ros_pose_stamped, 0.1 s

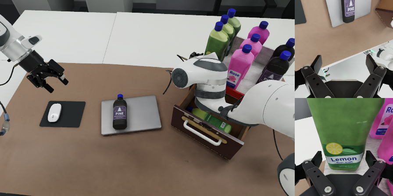R 731 -239 276, 77 -49 -41, -53 -85 0, 88. L 480 386 310, -19 -54 -82, 5 -84 54, 88. Camera -4 -7 924, 60 6 -80, 8 -100 -1
right_pose: {position: {x: 0.7311, y: -0.2389, z: 0.2765}, orientation: {x: 0.806, y: -0.233, z: 0.523, w: 0.151}}
right_gripper: {position: 0.0878}
left_pose: {position: {x: 0.4795, y: 0.3865, z: 0.3099}, orientation: {x: 0.953, y: -0.003, z: -0.097, w: 0.285}}
left_gripper: {position: 0.0878}

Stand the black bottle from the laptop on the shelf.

right_pose: {position: {x: 0.6947, y: -0.2249, z: 0.2575}, orientation: {x: 0.817, y: -0.233, z: 0.505, w: 0.152}}
left_pose: {position: {x: 0.4793, y: 0.3865, z: 0.3101}, orientation: {x: 0.954, y: -0.003, z: -0.097, w: 0.285}}
